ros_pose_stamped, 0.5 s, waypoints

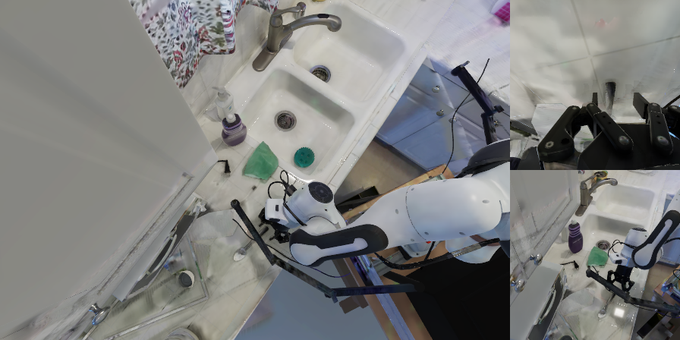R 219 531 28, -12 48 -87, -98 -19 2, 58. Camera 280 555 977, 17 -10 -98, -46 -89 1
pose: {position: {x: 0.2191, y: 0.5309, z: 0.0283}, orientation: {x: -0.744, y: 0.617, z: 0.205, w: 0.153}}
gripper: {position: 0.0585}

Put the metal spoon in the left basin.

pose: {position: {x: 0.2207, y: 0.5473, z: 0.0096}, orientation: {x: -0.744, y: 0.616, z: 0.200, w: 0.163}}
gripper: {position: 0.0181}
